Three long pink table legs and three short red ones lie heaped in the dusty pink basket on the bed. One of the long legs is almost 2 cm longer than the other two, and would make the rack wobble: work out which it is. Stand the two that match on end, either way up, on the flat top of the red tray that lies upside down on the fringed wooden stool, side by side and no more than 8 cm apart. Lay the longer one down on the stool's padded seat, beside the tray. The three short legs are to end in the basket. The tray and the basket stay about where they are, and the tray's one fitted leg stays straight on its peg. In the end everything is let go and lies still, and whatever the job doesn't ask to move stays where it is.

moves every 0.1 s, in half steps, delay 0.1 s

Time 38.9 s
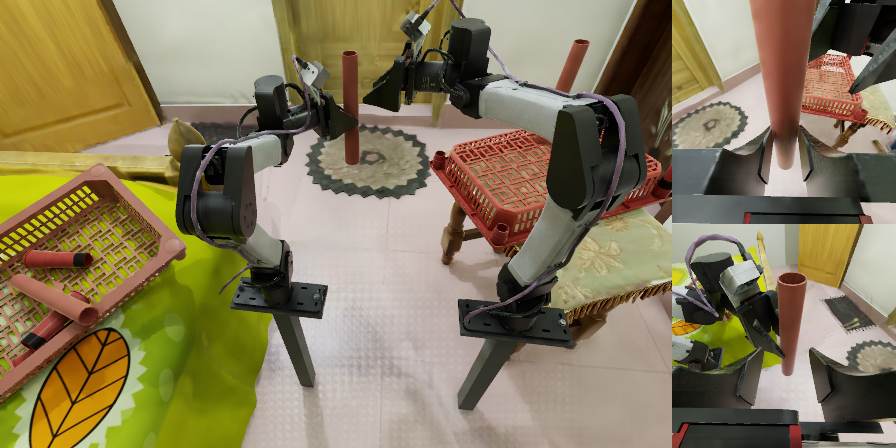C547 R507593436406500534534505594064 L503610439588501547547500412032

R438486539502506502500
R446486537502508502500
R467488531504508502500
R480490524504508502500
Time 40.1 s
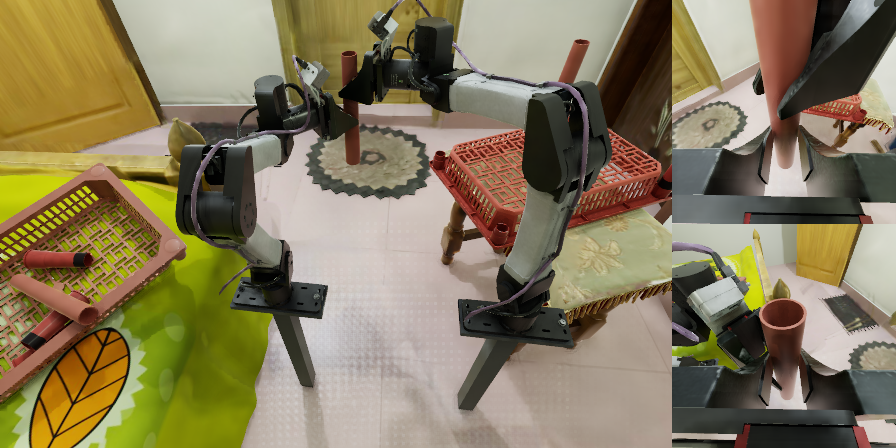C547 R496594442407501536536507593033 L503610439588501547547499412034

R498486502506502503490 L500502500500500500527
R500492502
R502494502
R502494502
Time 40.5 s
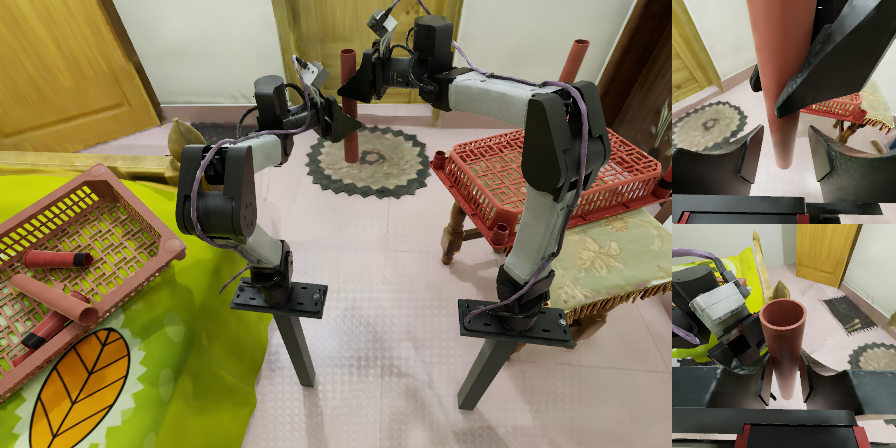C547 R495593442407500536536506593033 L503610439588501547547499412061

R502494502
R510496501 L492502495
R516498501502504500490 L485502493
R534502503502512500490 L470502481500500500500
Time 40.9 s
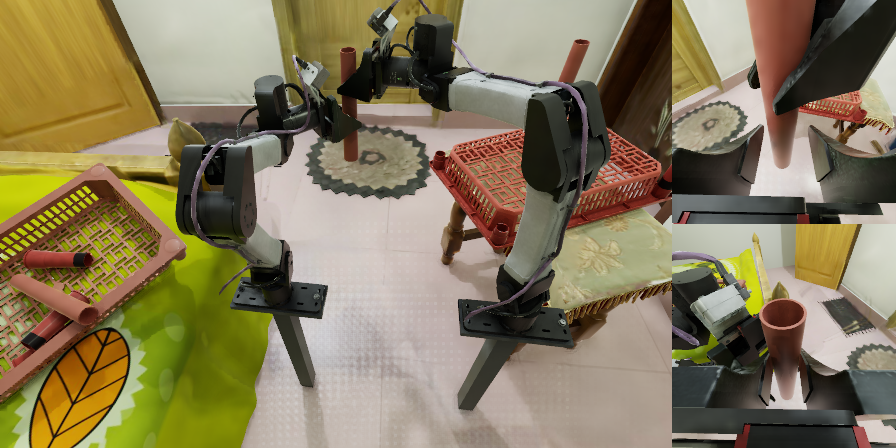C547 R495592443407499537537505593033 L503610439588501547547499412061

R550502505500516500490 L455502470500498500500
R572504503500524500490 L440506454498496502500
R588496502502530500490 L435508444496494502500
R594490501504532500490 L431516441492486503500
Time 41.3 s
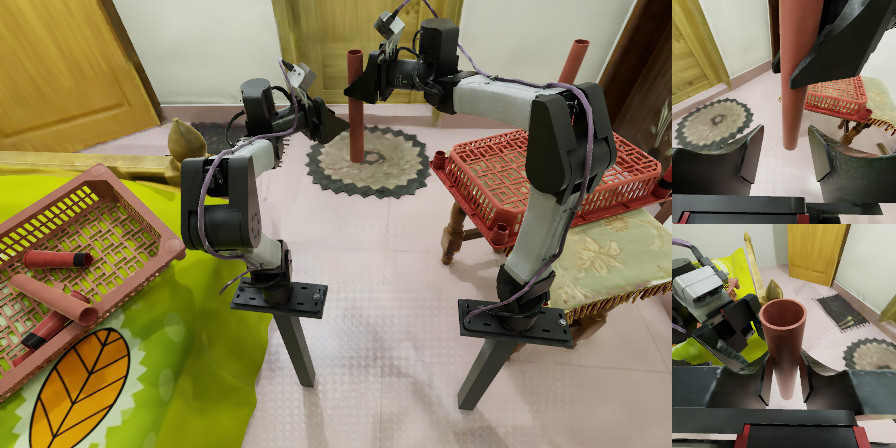C547 R503595444411501545545506589033 L493609437584500554554500416061

R592488500504532500490 L433524440488480505500
R592492502504532500490 L433530442484476505500
R592500502502532500490 L433536444480472504500
R592504502500532498490 L431544447476470504500
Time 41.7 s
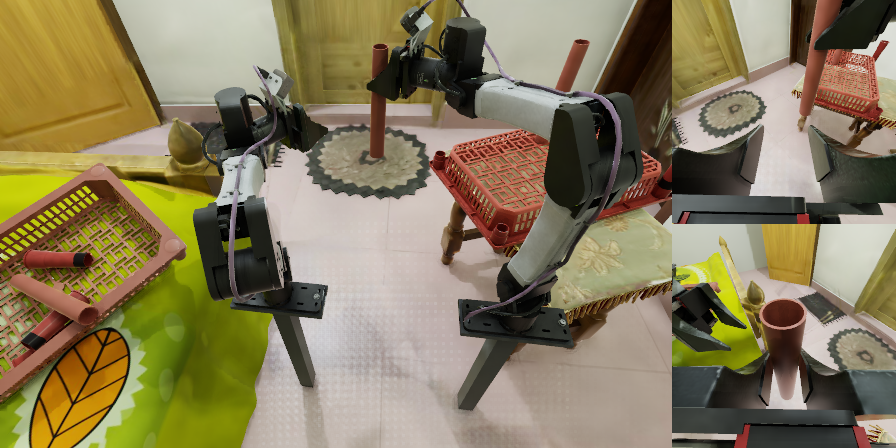C547 R516593446419499559559504581033 L479608430573502568568501427061

R590504502500532498490 L433548446474470504500
R590504502500530498490 L435546446474470502500
R590508500500530498490 L437538444476472502500
R593512498498532498490 L441524444480474502500
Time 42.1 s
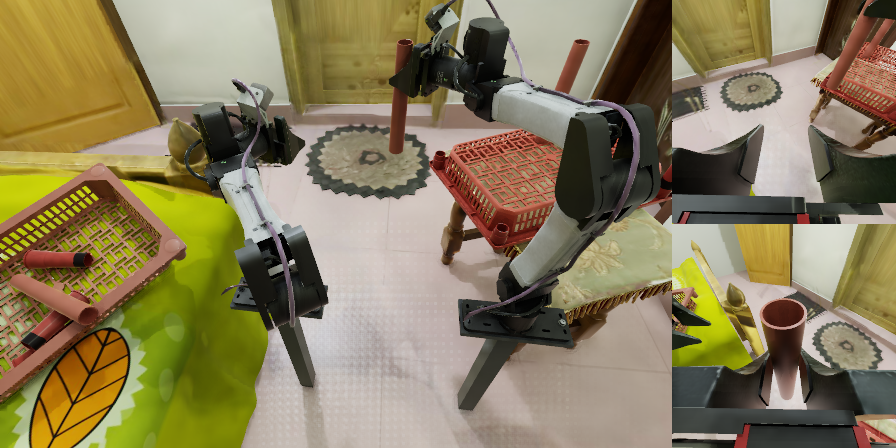C547 R529592448429498571571503571033 L465614424554512583584497446061

R591514498498532498490 L443514443482476504500
R591512496498532498490 L449514443482478504500
R591512498498532498490 L453516441482480502500
R591514498496532498490 L455520444482480500500
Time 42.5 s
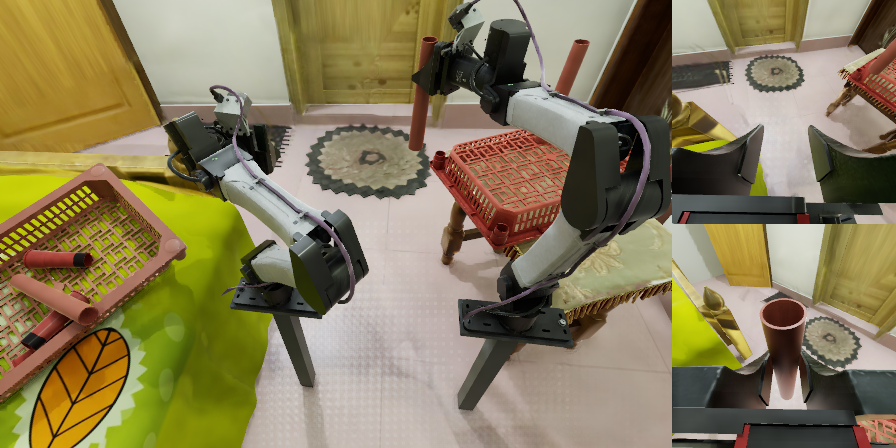C547 R542591449442497581581503559033 L450615418533523592594498467061

R589516496496532498490 L457520446482480498500
R589520496496532498490 L463516448484482499505
R589522494494530497490 L464510453486482501505
R591520494494532497490 L460508454486480503500
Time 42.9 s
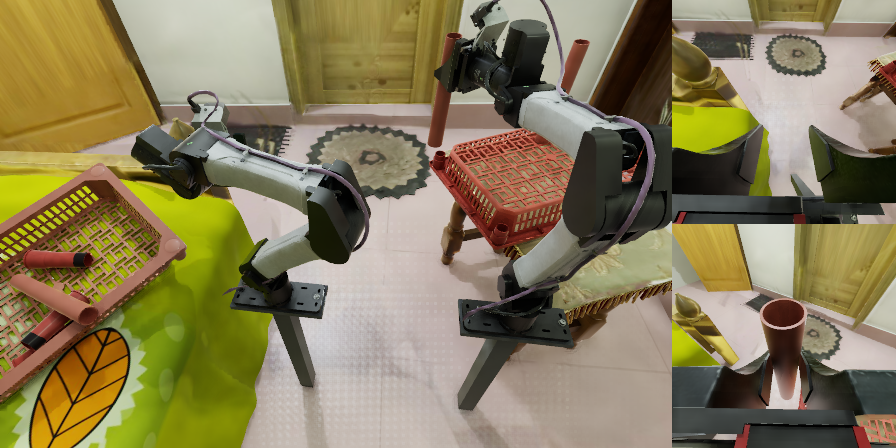C547 R555591451455497589589503545033 L437619411515534593599497485066

R591520494494532497490 L454508456484478503500
R587522492494532497490 L450508455482476502500
R587524492494530497490 L446508457482476502500
R587524492494530499490 L442508458480474500500
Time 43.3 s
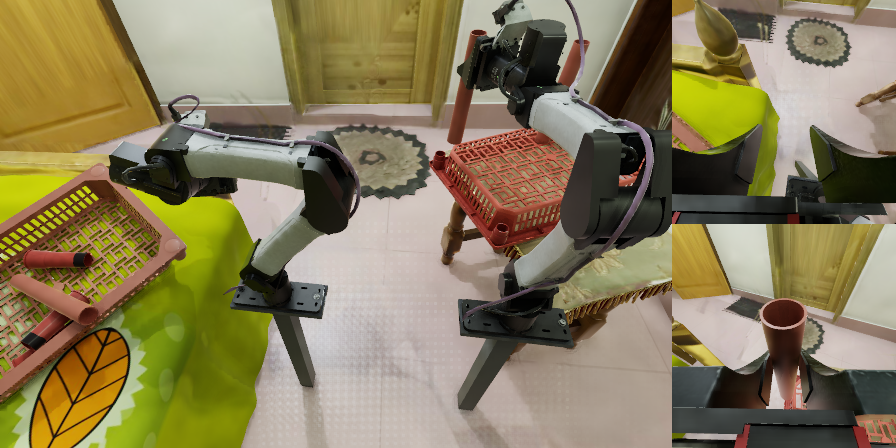C547 R568591452470497595595503530033 L425621404499544590600500501066

R589522492494532499490 L438508458480472500500
R587520492494532497490 L433508460478472500500
R587520494496532498490 L430508457478470500500
R589520494496532498490 L421504459478468502500
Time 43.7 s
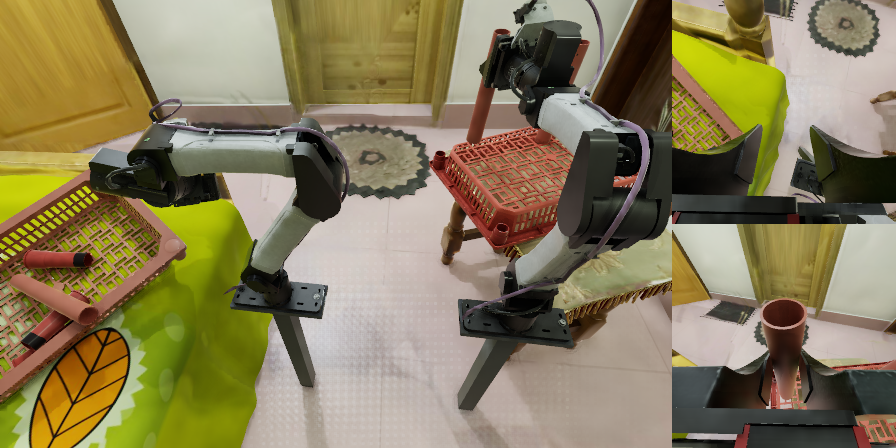C547 R581592453485497599599503515033 L415624398487555583599501515066

R589520496496532498490 L416504456478466502500
R589520498496532498490 L414504456478466502500
R588522502496532498490 L412504456476466502500
R592520504496532498490 L412500454476466502500
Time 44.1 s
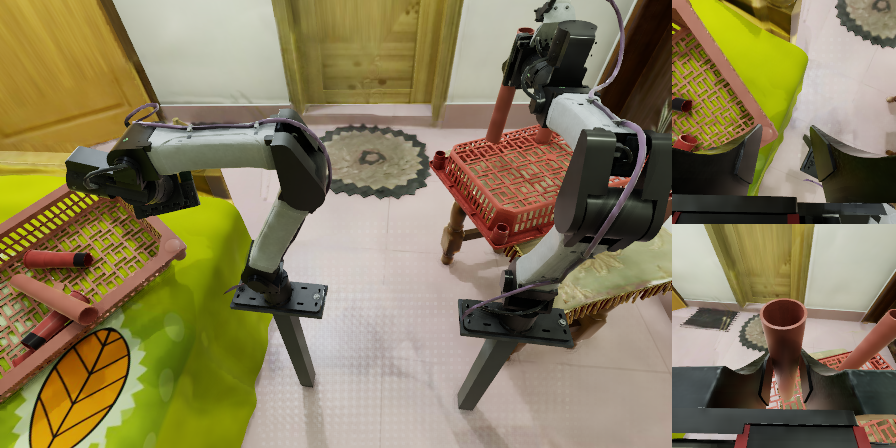C547 R594593453501498600600503499033 L403628391476566571596503529066

R592516506496532498490 L410500454476466502500
R594506505498532498490 L410502454474466502500
R592494504502532496490 L410504452474466500500
R592486504505532494490 L410502452474468500500
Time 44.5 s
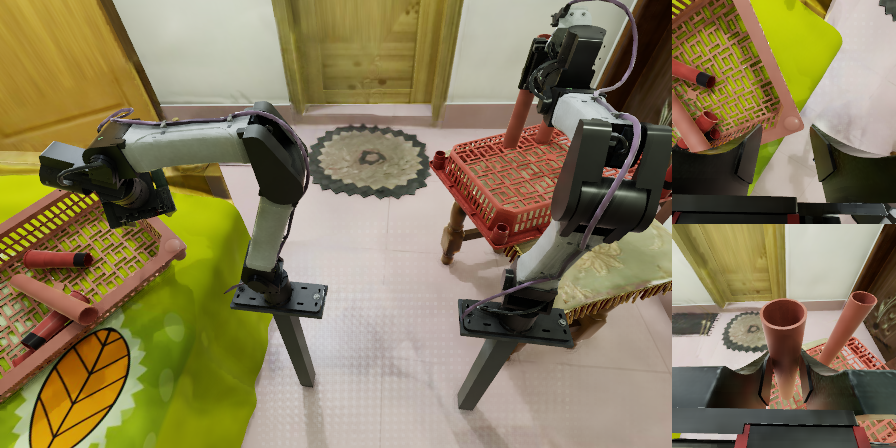C547 R607597454516502599599503484033 L390630384467576556590507542066

R592486504505532494490 L410502452474468500500
R584486504505530494490 L410502454474470498500
R578488503505528494490 L412502452474470498500
R562486500505522494490 L412502454474472496500
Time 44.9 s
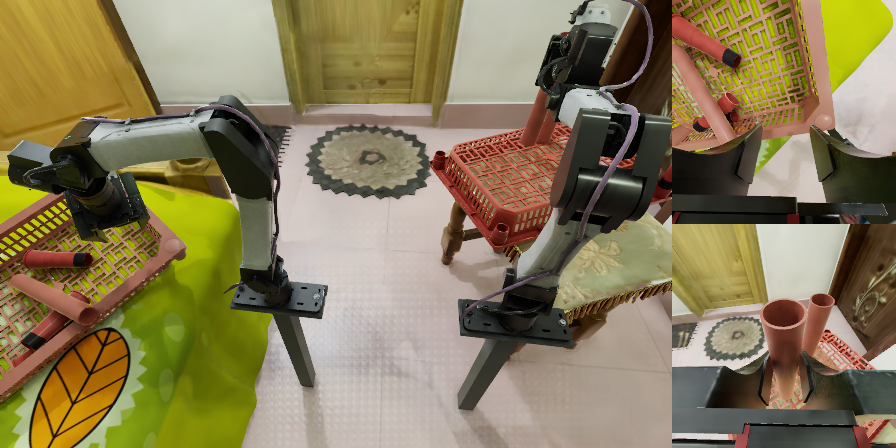C547 R619597455531501595595503469033 L376632377463584540584512553066

R548486498503518494490 L416504454472472493500
R532484497503512494490 L418506454473474491500
R522484498503508494490 L424510455473474487500
R518488498502504496490 L432512454473474483500
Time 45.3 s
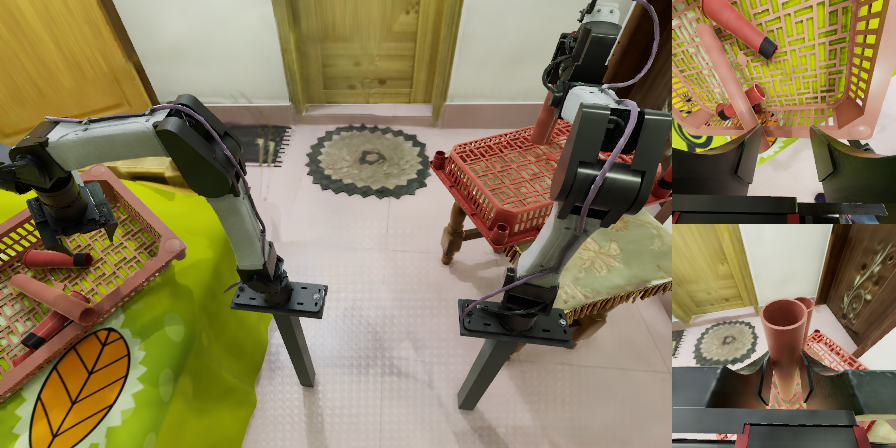C547 R623597456536501593593502464033 L360633370461589523578519560066

R516492497 L438514454474474480500
R514492497 L469512469482480482500
R512490499 L477514470484482480500
R508492499 L484512472486484481500
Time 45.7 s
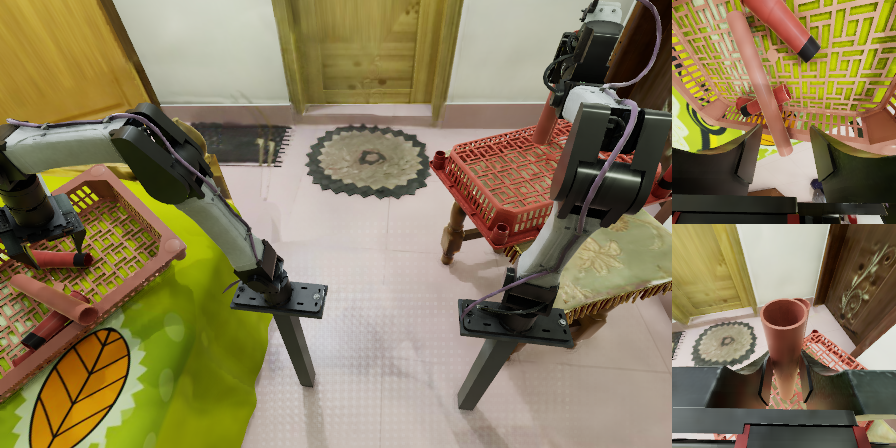C547 R624596455537501593593502463033 L350635364464593509573522565066

R506492501 L472510473486484483500
R502496500 L490516479490488483500
L500516480490488481500
L502512482492490483500
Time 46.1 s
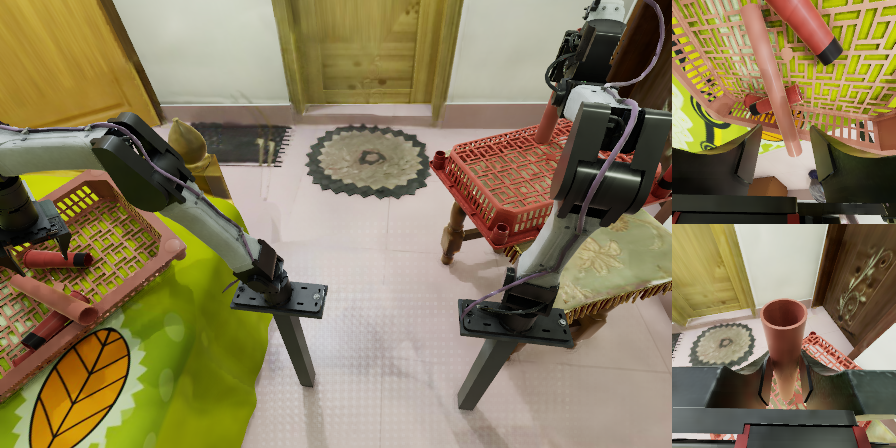C547 R625595455538499593593501462033 L343636361467594502571523567066

L495510484492490483500
L499514486493490483500
L503516486493490483500
L511516489495492484500
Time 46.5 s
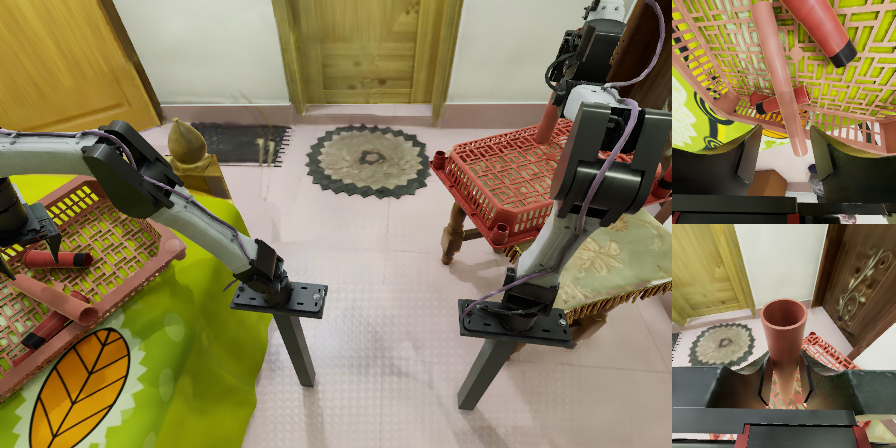C547 R625595455538499593593501462033 L339636360469595498569524568066

L511514489495492486500
L507514489495492486500
L505514490497492486500
L509516493497492486500
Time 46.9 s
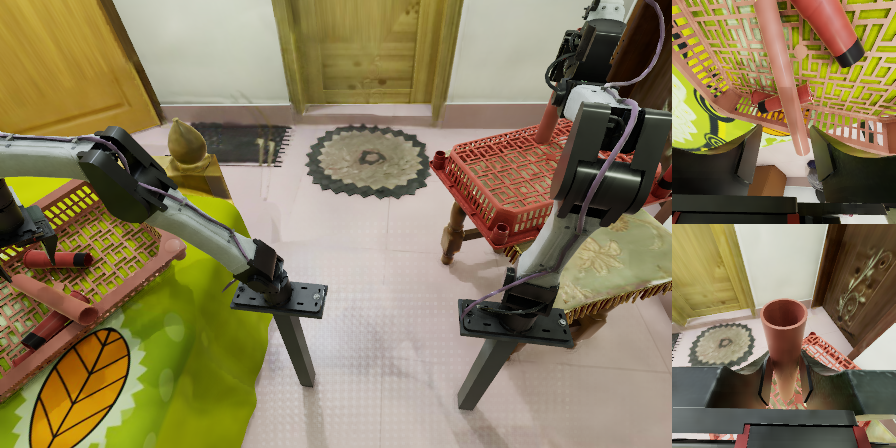C547 R625595455538499593593501462033 L337636359470595495569525568066

L516516495499494486500
L520514496499494488500
L518512496499494490500
L516512497499496490500
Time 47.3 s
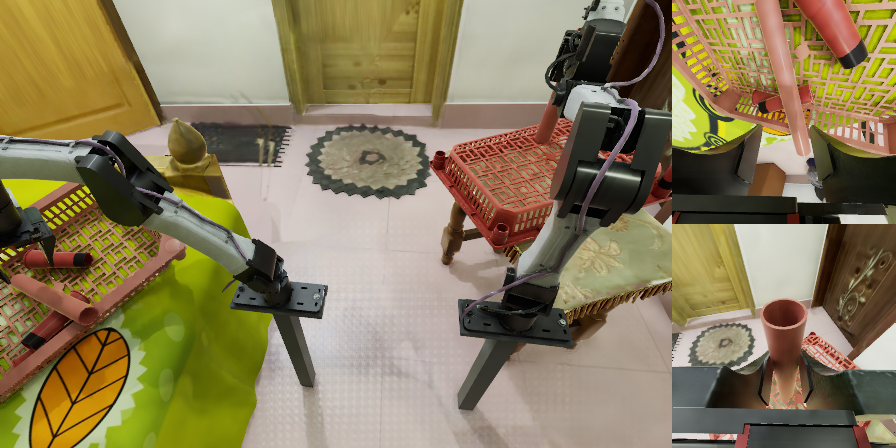C547 R625595455538499593593501462033 L337636358472596495569524569066

L516512497499496490500
L512510497501496492500
L508510499501496494500
L504506500
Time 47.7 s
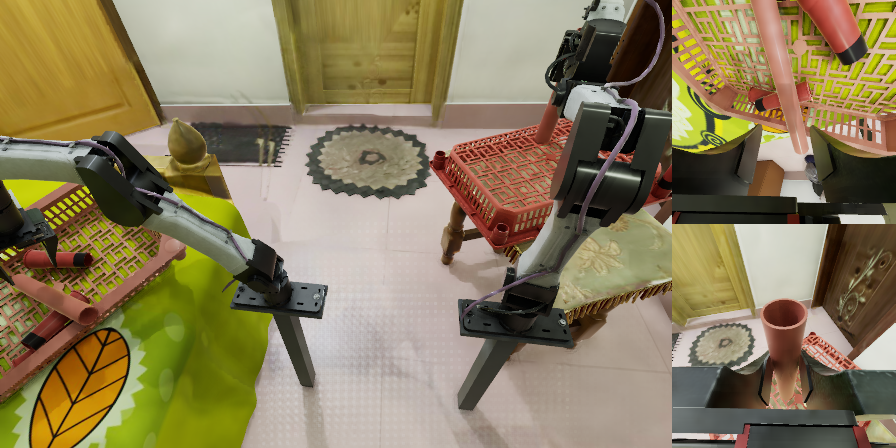C547 R625595455538499593593501462033 L339638358476597494569521570066

hold
hold
hold
hold
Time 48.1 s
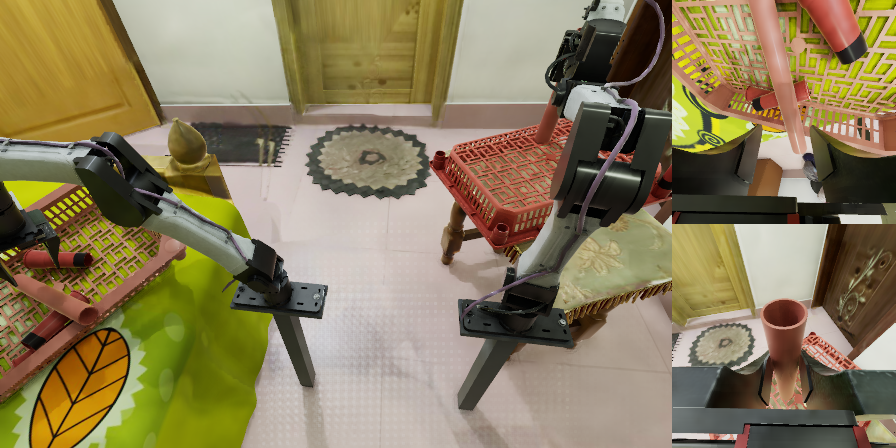C547 R625595455538499593593501462033 L339638358476597494568521570066

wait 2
R500508500 L506502497496496500500
R500514500 L513506491494492499500
R500530500 L534516483486480499500
R500546500 L551522475480470498500
R498564498 L553514467475464506500
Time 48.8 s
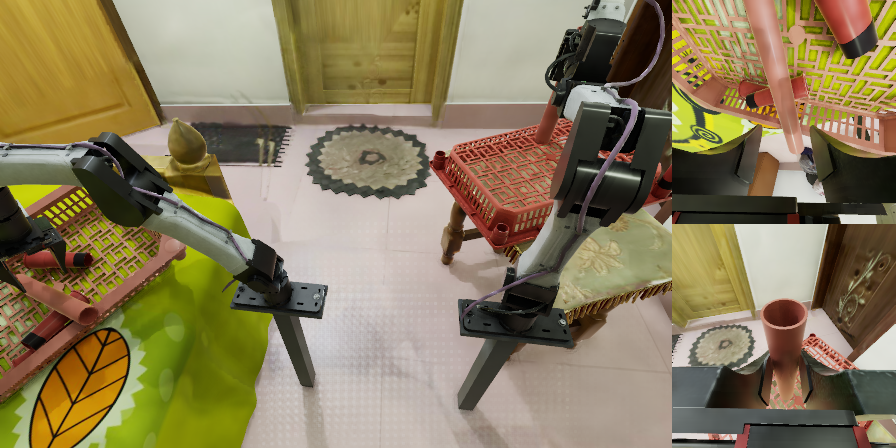C547 R625595456538497592593501462033 L346645355487598487565518574066

R498576498494500501490 L541496466474462516500
R498566496494500501490 L521500470478470520500
R498550496 L504508474484478521500
R498538496 L494516479490486519500
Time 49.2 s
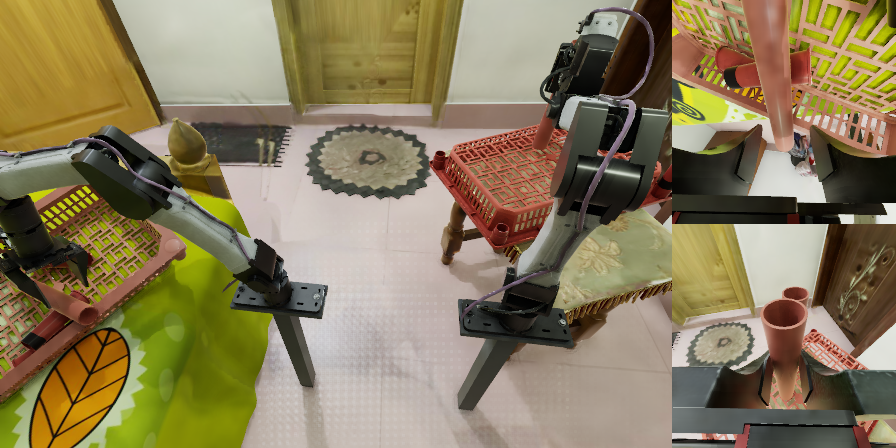C547 R625602456538499593593501462033 L352650351491596474553527581066

R498536496 L488512483494492518500
R498540496 L485504487496496518500
R499542494494500501490 L485498489497498516500
R499542494494500501490 L489500487497498514500
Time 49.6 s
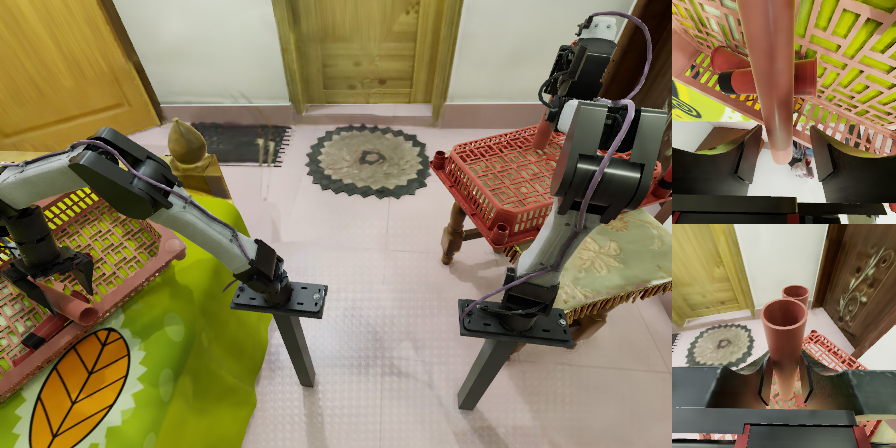C547 R626603456538497593593501462033 L351655350489595472551529581066

R497542494494500501490 L491498487497498512500
R499540494494500501490 L495500488497498510500
R499542494494500501490 L495500488499498510500
R499542494494500501490 L497504486499498508500
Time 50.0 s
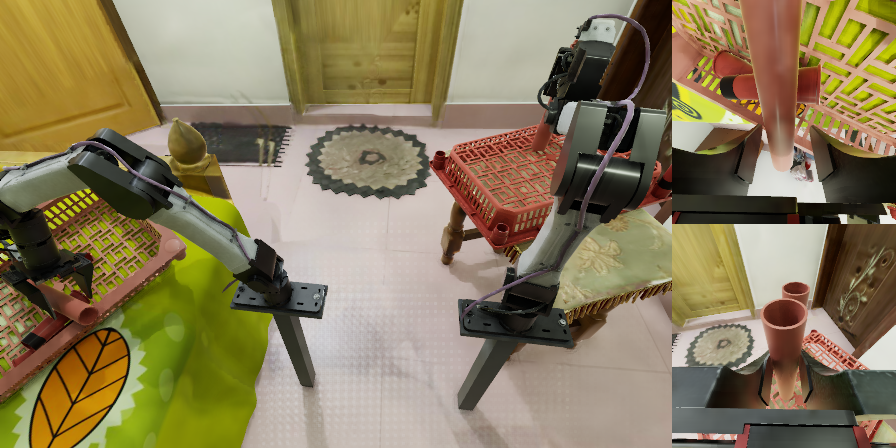C547 R626603456538497592593501462033 L350657349487595472550531581066

R499542494494500501490 L497502488499500508500
R499540494494500503490 L499498490499500508500
R497536494494500503490 L499494492499500506500
R497536494494500503490 L499492494499500506500
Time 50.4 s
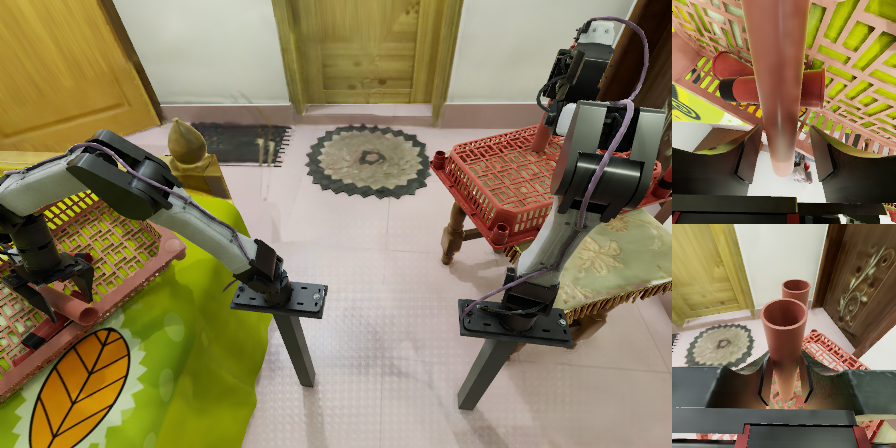C547 R626604456538497592593501462033 L350658348487595472549531582066

R497534494494502501490 L499490494499500506500
R497534494494500501490 L499490494499500506500
R497530494494500501490 L501490494
R498516496 L500488496
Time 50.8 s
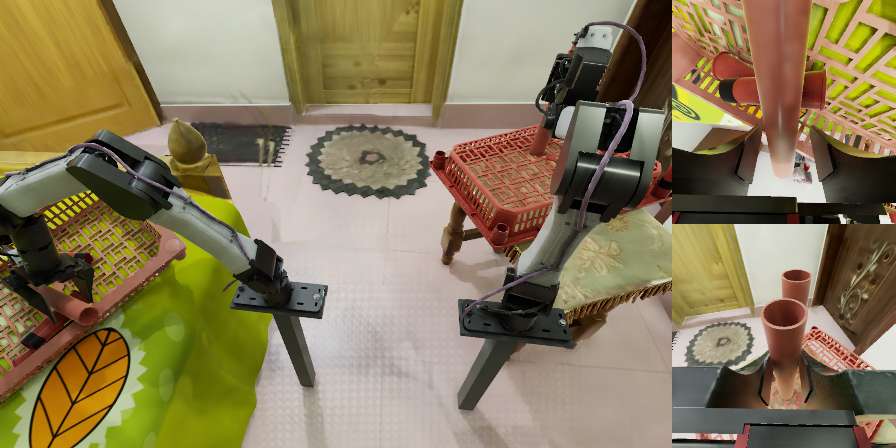C547 R625607455538497593593501462033 L350659348487595472548531582066

R498516498 L498486498
R498514498 L498486500
R498514498494500501490 L500490500
R498514498494500501490
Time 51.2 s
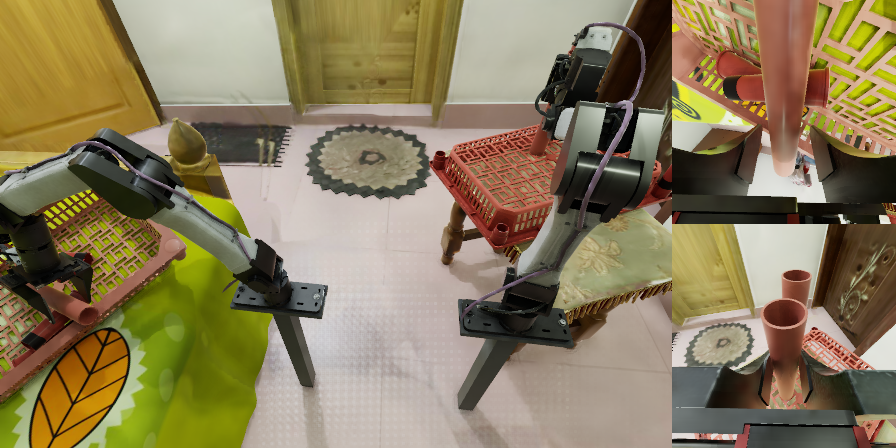C547 R625607455538497593593501462033 L349657348484595472547532582066

R498514498494500501490
R500514498494500501490 L502504500
R500514498
R500514498
R498514498
R498514498
R500514498
R500512498
R500512498
R498512498
R498512498
R500510498
R500508498
R500508498
R498508498
R500508498
R500508498
R500508500
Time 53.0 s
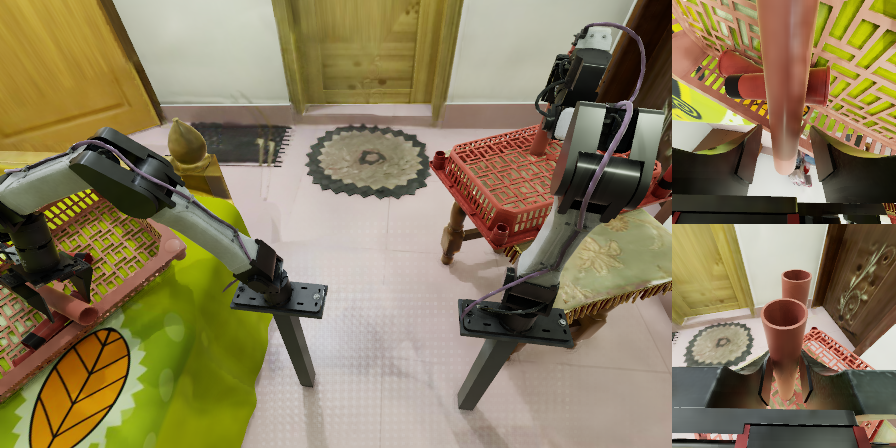C547 R625607455538497593593501462032 L350657348484595472547533582066

R500508500
R498508500
R500508500
R500506500
R500506500
R500506500498500502528 L500502500500500500460
R500506500498500502528 L500502500500500500460
R500504500500500502525 L500502500500500500460
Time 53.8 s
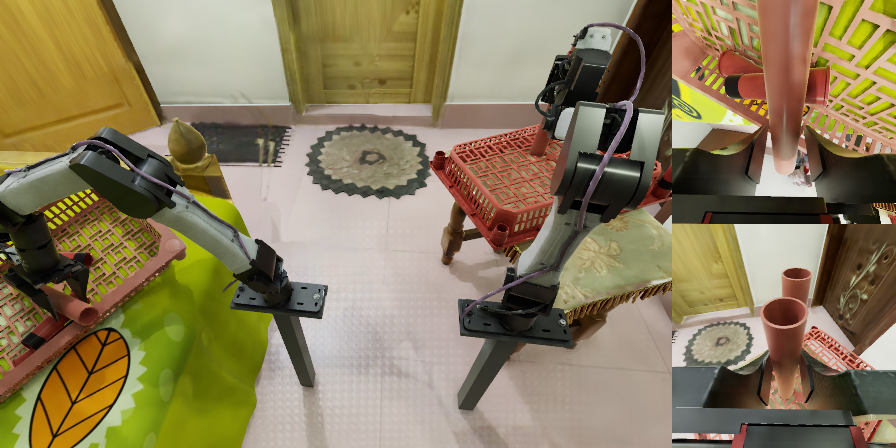C547 R625614454538507592593500462058 L350657347484595471548533582035

R501458508516500495500 L500502500500500500465
R505428514527500492500 L500502500500500500465
R507426515529500491500 L500502500500500500465
R507426515529500491500
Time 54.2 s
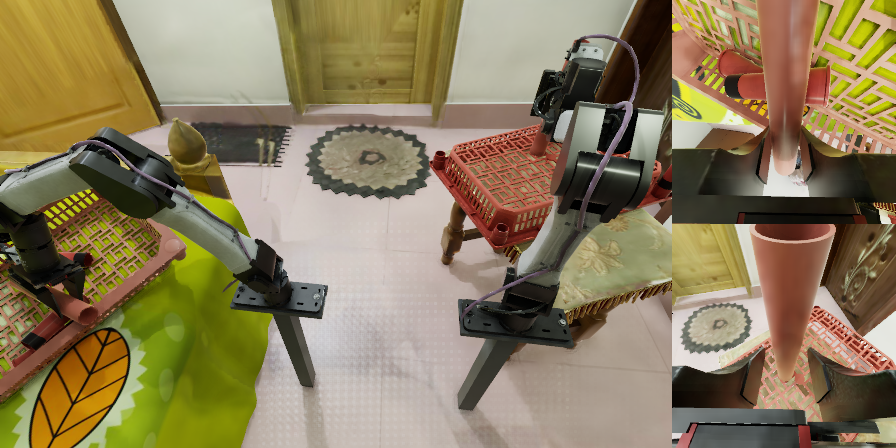C547 R624618453537512592593500462059 L350657347484594471548533582035

R501426508527500490500 L500492500
R498432500525500492500 L500482500
R490436479523500494500 L506456501
R484436458521500494500 L508432503
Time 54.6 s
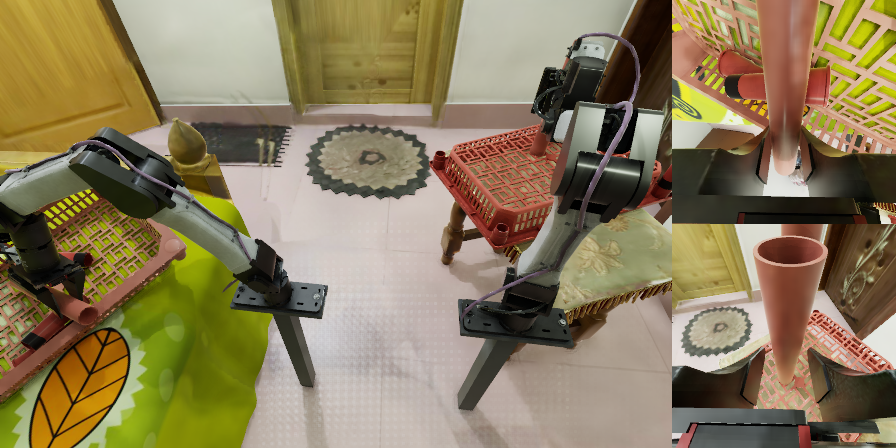C547 R625615453538509592593500462059 L350657347484595471548533582035

R470434437521498494500 L523416508502504504490
R460438428518496496500 L537410515505506511490
R448450433514488497500 L558418527512510517490
R437466440508480499500 L573430541518514524490
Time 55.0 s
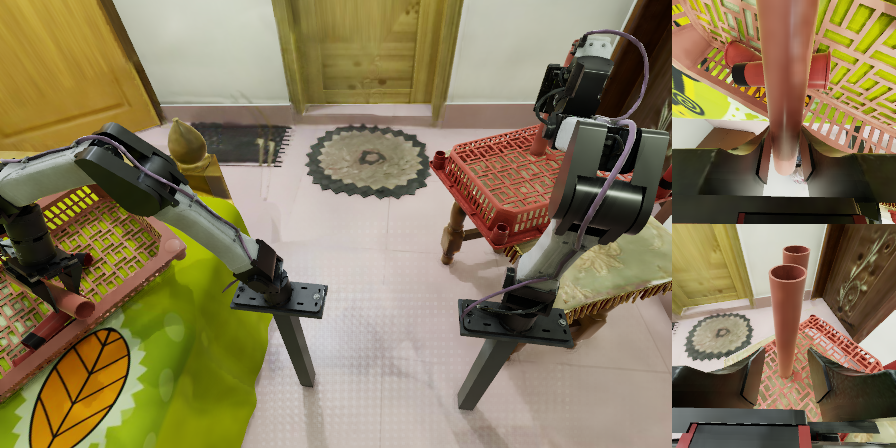C547 R620607443537501593593500463059 L354648347483594471548533581035

R424478451504470500500 L571448555526518526490
R415482458502462502500 L554458565529522533490
R407482463502458502500 L542464568533524535490
R401484467502454502500 L540466570535526537490
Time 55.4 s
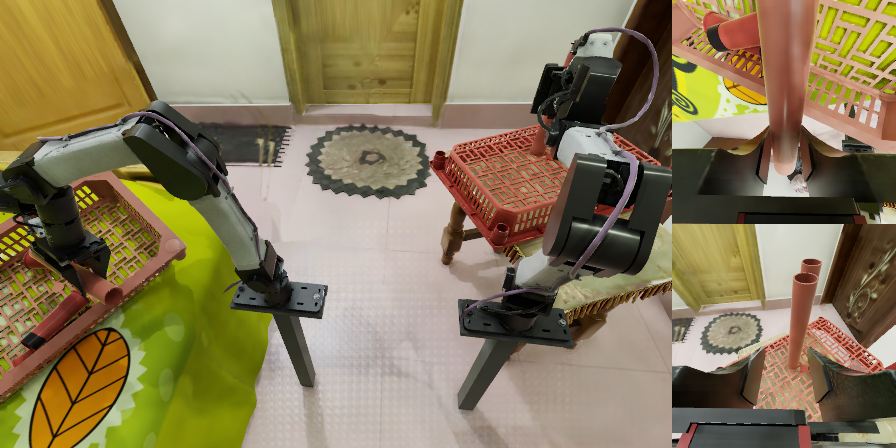C547 R611602437524500597597500476059 L370643354474595482552530580035

R396486468502452502500 L540462570537526538490
R392486472500452502500 L540460572539528536490
R392486472500452502505 L537460574539528534490
R392484472500452502505 L541462576539530532490
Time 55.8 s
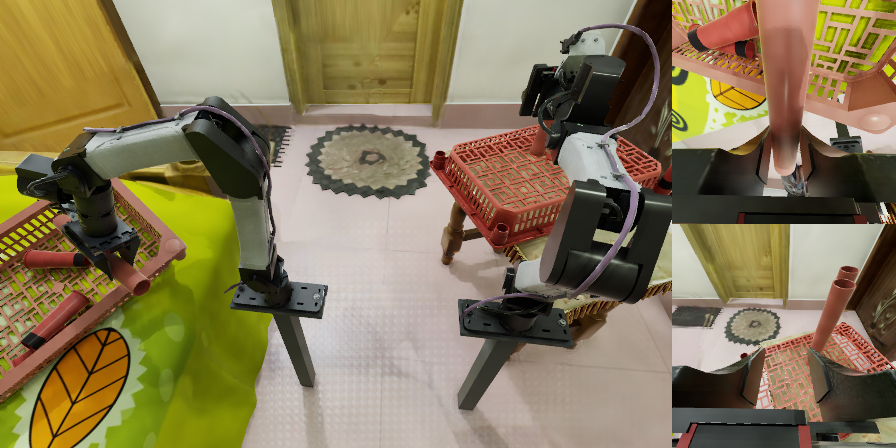C547 R597599433503500600600501497061 L382640361461592499557525579035

R394478474502452502500 L545464576541532530490
R394470474504452502500 L547462577542532528490
R392462476506452501500 L549460577544534526490
R394450476508454501500 L551460577544536524490
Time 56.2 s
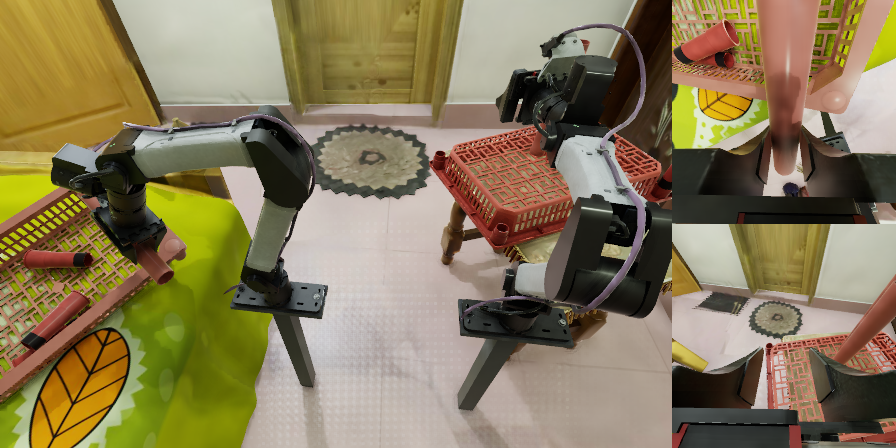C547 R583600431481503598598503519064 L392637369453587518564519575035

R394442478510454501500 L557462578544536520490
R398440479512454501500 L565464578543538518490
R399444481510456501500 L571466577543538514490
R401450483508456501500 L577468575543540510490
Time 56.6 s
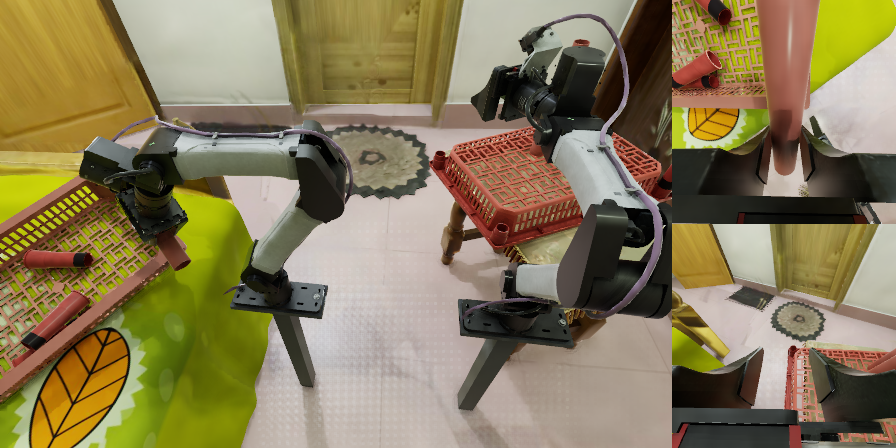C547 R568595429460501592592503540064 L402634378450577539573513567035

R401454489506456503500 L579466576543540508490
R402460491506456503500 L581466576546542506490
R404462493504456502500 L585466576546542504490
R404460495506456503500 L588466574546544504490
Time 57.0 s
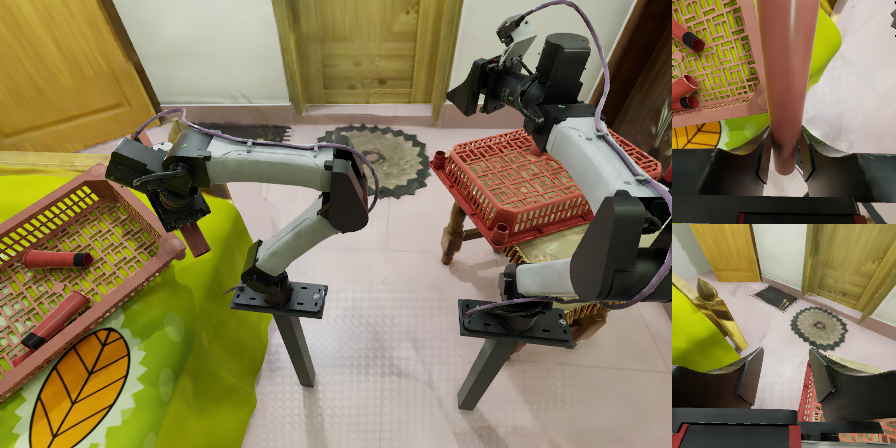C547 R553591429441501581581503559064 L413631386455568558582506556035

R406456497506456503500 L589464577544546504490
R406456497508456503500 L592462575544546502490
R406454499508456503500 L594462575544546500490
R406452499508456503500 L596460575544546500490
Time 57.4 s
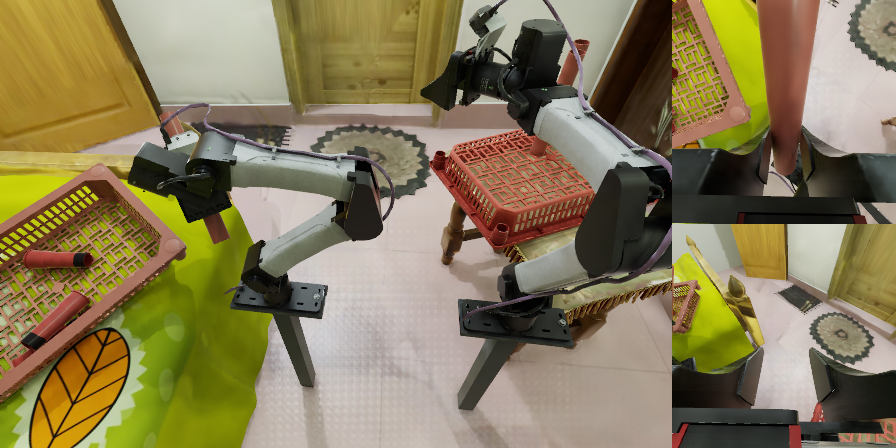C547 R538589431426502567567505574064 L424628394466557575591500542035

R407450502510456503500 L598458573544548500490
R407452502510456503500 L598456571545546496490
R417458502508460505500 L594454567545544492490
R424462501508462505500 L590450565545544494490
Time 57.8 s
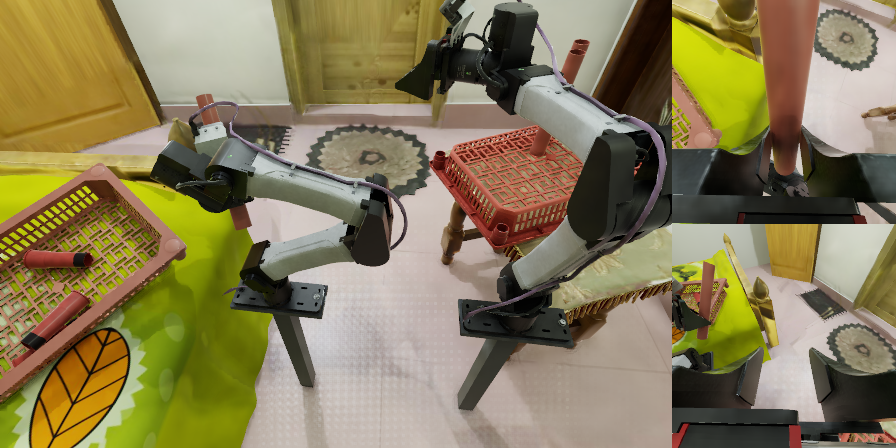C547 R524585434413501550550505586064 L439627402486545588598494518035

R444466497508470505500 L581444564545540494490
R456466494510476503500 L577440563543538494490
R473468491510484503500 L567438560541534494490
R483470490510488503500 L559434560541528494490
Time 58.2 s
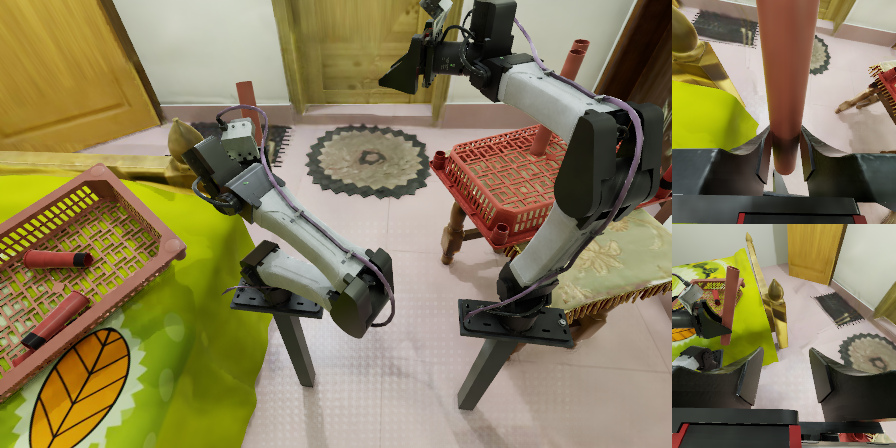C547 R518583435408501540540505591064 L456625409516533593599489488035

R489478491508492503500 L553430561541524494490
R491482493506494503500 L553426561543522494490
R491482493506494503500 L557420561545524492490
R491482493506494503500 L556420563545526490490
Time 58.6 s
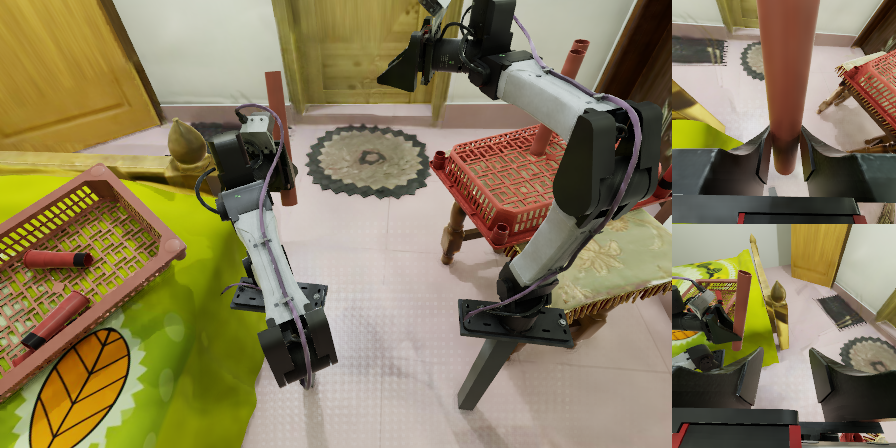C547 R517582434408500539539505592064 L468623416535522591594487467035

R492484495506496503500 L560422564543530490490
R494488497506498503500 L565420562543534488490
R496492500 L571416559547538488490
R498494500 L575410555549540488490
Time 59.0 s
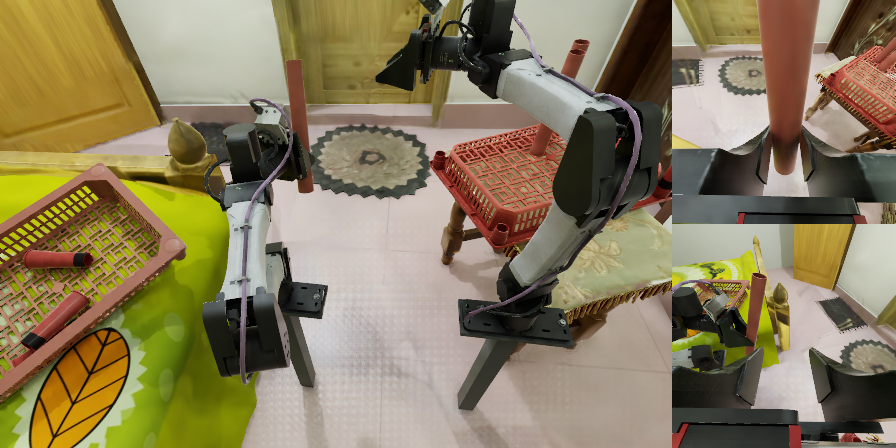C547 R516581434407499537537503593064 L477622425550514585586485451035

L582406548549544488490
L588402542551548487490
L587402536549550486490
L582404530549548486490
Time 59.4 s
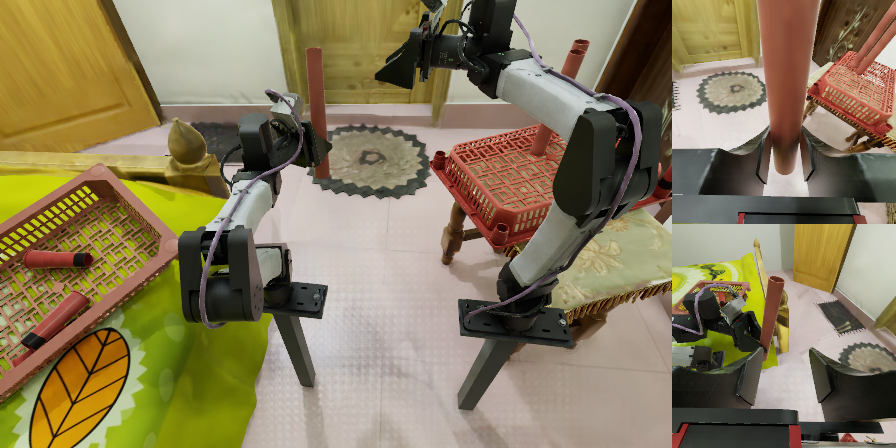C547 R516580434407498537537502593064 L488621434566505575574486435035

R502504500 L567402518547542488490
R502504500 L557396511545536488490
R500504500 L550388507547534490490
R502504500 L546394506543530490490
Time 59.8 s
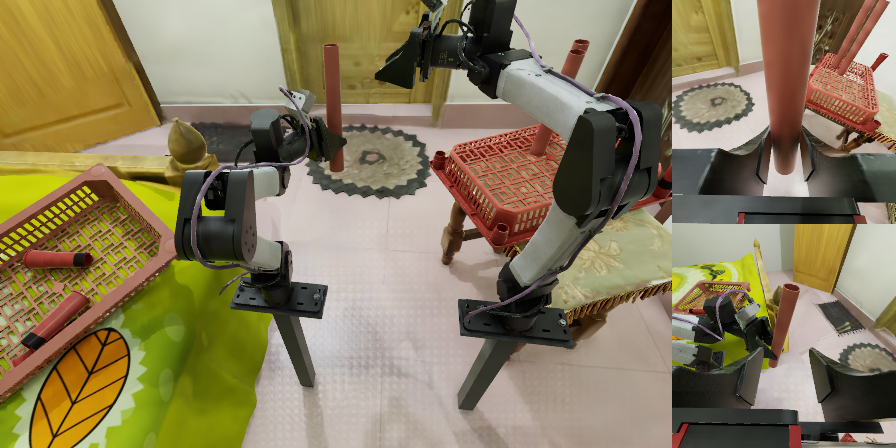C547 R516580434407497537537502593064 L496620438577498564563487424035

R502504500 L540408504537528491490
R500504500 L536418501533524493490
R500504500 L530422499531522493490
R500504500 L528426499529520495490
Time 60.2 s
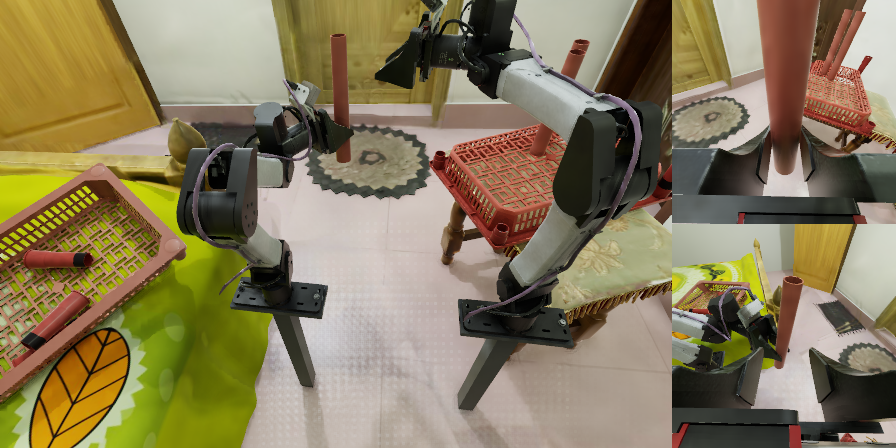C547 R516580434407497537537502593064 L500617440581492558557491418035

R500504500 L526430498527520494490
R500504500 L528432501525520494490
R502504500 L526434498525518494490
R500504500 L520438496523514494490
